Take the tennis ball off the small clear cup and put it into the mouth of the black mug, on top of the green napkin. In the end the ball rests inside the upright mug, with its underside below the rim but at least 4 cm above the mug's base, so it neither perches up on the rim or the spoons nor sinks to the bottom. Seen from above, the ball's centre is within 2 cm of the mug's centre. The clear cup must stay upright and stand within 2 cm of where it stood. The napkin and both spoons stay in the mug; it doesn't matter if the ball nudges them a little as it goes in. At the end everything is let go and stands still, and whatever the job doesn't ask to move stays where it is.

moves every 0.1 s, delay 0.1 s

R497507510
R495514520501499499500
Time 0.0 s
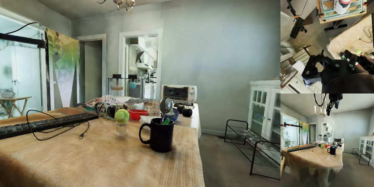C507 R504459295492599488447506584087e400393258

R492522531
R490528540502499498500
R490530542503499498500
R489531542503499498500
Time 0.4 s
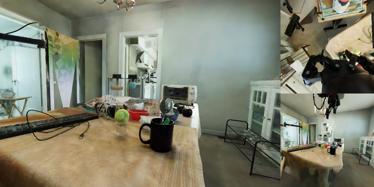C507 R502465303492599487445506583087e401393259

R490531541504500498500
R490530541504500498500
R492523531503500498500
R492523531503500498500
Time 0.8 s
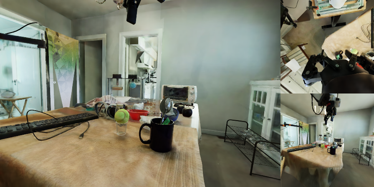C507 R499474316493599489443505582087e402392261

R492524534503500498500
R490527539504500498500
R492522531503501499500
R492523531503500499500
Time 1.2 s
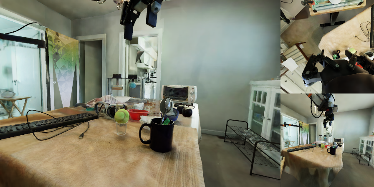C507 R496480325494599490442505581087e404392263

R492524533503500498500
R491527538504500498500
R492522531503500498500
R491523532503500499500
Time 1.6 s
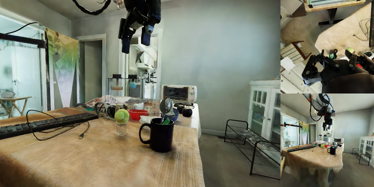C507 R494487334496600491440504580087e406392266

R491524534504500499500
R490526539504500498500
R492521530503501498500
R492523532503501499500
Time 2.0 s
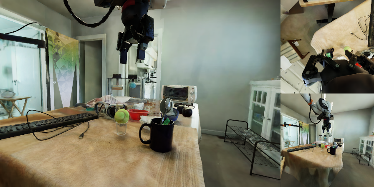C507 R492493344497600493439503579087e409393270

R492524534503500499500
R491527538504500499500
R492521531503500499500
R492523532503500499500
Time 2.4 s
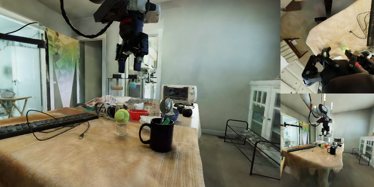C507 R490499352497600494438503578087e412393274

R492523534503501499500
R492526539504501499500
R493520532503501499500
R494522533
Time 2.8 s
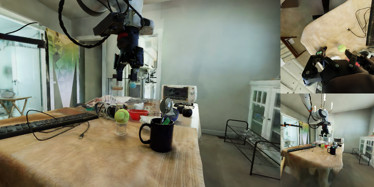C507 R486507361499600496437502578087e416395279

R495523536503500499500
R495527540503500499500
R496522532
R497522530
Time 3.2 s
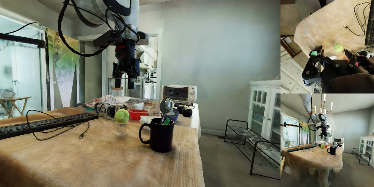C507 R484514370499600498436501577087e420397284

R499521527502501499500
R500519525
R500518523502500498500
R501515520
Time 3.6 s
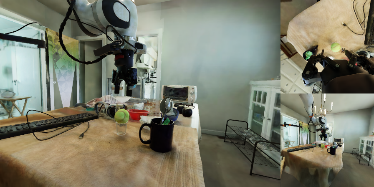C507 R482521376498600499436500577087e423399289

R502510515
R503509512
R504508509
R504508508
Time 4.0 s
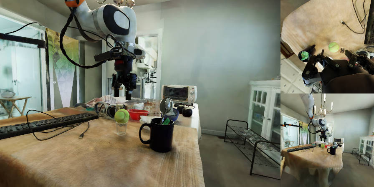C507 R482524379498600499436499577087e425400292

R503508508
R503509508
R503509509
R503506507
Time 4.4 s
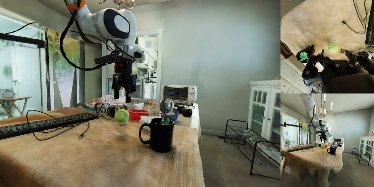C507 R481527380498600499436499577087e426401293

R503503506
R504501505
R504499505
R504499505
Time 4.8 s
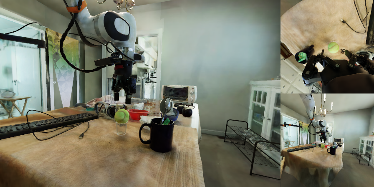C507 R482528381498600499436499577087e427401294

R502500504
R501501503
hold
hold
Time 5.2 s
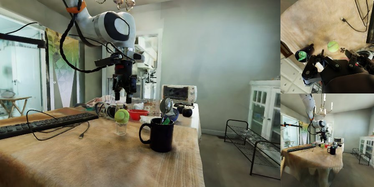C507 R482528382500600500436500577087e427402294

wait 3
R500511500
R500522501
R500531501
R499533500
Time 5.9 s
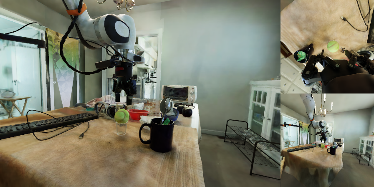C507 R482531383500600500436500577087e428403296

R499530500
R499523499
R499517499
R500510498
